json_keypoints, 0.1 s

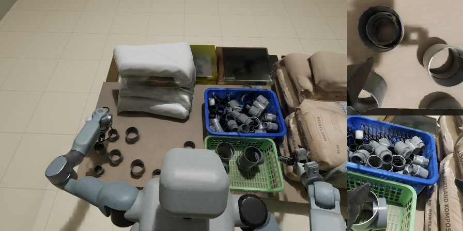R 326 -521 382, 87 0 -50, 15 -95 26, 101. L 471 526 104, 2 21 -98, 99 -11 0, 100. Camera -91 39 1337, 52 2 -85, 4 -100 0
{"right": {"points": [222.5, -520.9, 441.9, 317.3, -462.9, 366.2, 335.7, -578.7, 397.9]}, "left": {"points": [468.6, 500.5, 220.8, 530.9, 519.7, 103.4, 411.4, 532.9, 103.7]}}

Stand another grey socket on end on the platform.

{"right": {"points": [222.5, -521.0, 441.9, 317.3, -463.1, 366.1, 335.7, -578.8, 397.9]}, "left": {"points": [434.1, 522.8, 228.8, 494.8, 546.0, 111.2, 373.8, 549.6, 111.7]}}
